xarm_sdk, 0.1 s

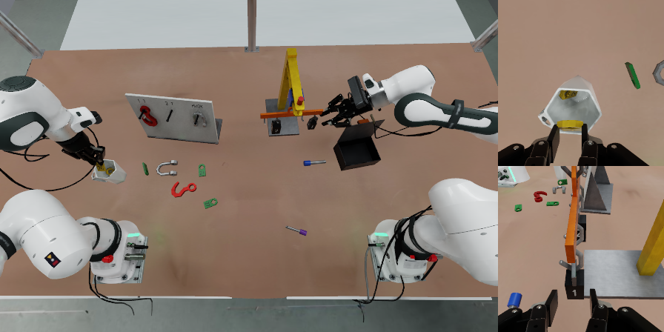R 448 -276 142, -7 79 -61, 100 8 -1, 41. L 262 586 164, -17 5 -99, -6 -100 -4, 29. Camera -53 19 935, 36 1 -93, -1 -100 -1
right.set_servo_cartesian([448.5, -276.5, 142.4, -179.1, -52.3, 93.7])
right.set_gripper_position(391)
left.set_servo_cartesian([262.2, 586.0, 163.9, -177.9, 9.7, -2.9])
left.set_gripper_position(273)

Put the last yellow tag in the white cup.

right.set_servo_cartesian([448.4, -276.5, 142.4, -179.2, -52.2, 93.8])
right.set_gripper_position(393)
left.set_servo_cartesian([259.2, 587.4, 164.5, -180.0, 12.1, -3.0])
left.set_gripper_position(0)
